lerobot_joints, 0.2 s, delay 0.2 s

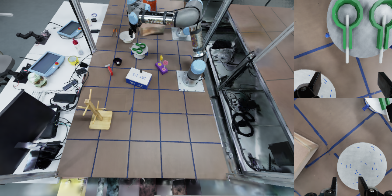R joints 92 -74 81 -97 -90 -139, 601 -217 261, -1 0 -100, 63 78 -1, 36. L joints -114 -120 -72 -78 90 176, 583 -29 194, 0 0 -100, 33 94 0, 87. Camera 467 1124 1014, -4 -47 -88, -100 -2 5
{"right_j1.pos": 92.2, "right_j2.pos": -74.4, "right_j3.pos": 81.1, "right_j4.pos": -97.3, "right_j5.pos": -89.9, "right_j6.pos": -139.2, "right_grip.pos": 42, "left_j1.pos": -114.4, "left_j2.pos": -120.0, "left_j3.pos": -71.8, "left_j4.pos": -78.3, "left_j5.pos": 89.7, "left_j6.pos": 176.2, "left_grip.pos": 100}

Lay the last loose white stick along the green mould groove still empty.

{"done": true}
